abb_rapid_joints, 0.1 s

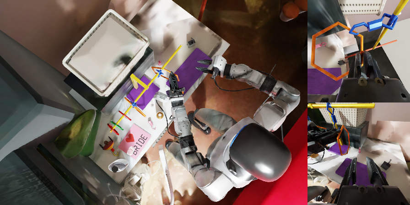R joints 15 -46 0 -16 41 6 15, 282 -213 146, 88 36 -32, 37 -93 -1, 20. L joints -25 -3 -32 22 -80 -1 -15, 345 -107 165, 75 -65 15, -27 -9 96, 6. Camera 246 141 1170, 8 -11 -99, -78 -63 0
T_ROB_R: MoveAbsJ [15.0,-45.9,0.4,-16.0,41.0,5.6,14.8], vmax, fine, tool0;
T_ROB_R: g_MoveTo 20.2;
T_ROB_L: MoveAbsJ [-24.8,-2.7,-31.9,22.3,-79.8,-0.7,-15.4], vmax, fine, tool0;
T_ROB_L: g_MoveTo 5.9;

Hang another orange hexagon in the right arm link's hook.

T_ROB_R: g_MoveTo 19.6;
T_ROB_L: MoveAbsJ [-23.1,-0.5,-31.7,18.4,-80.4,0.7,-14.3], vmax, fine, tool0;
T_ROB_L: g_MoveTo 0.0;
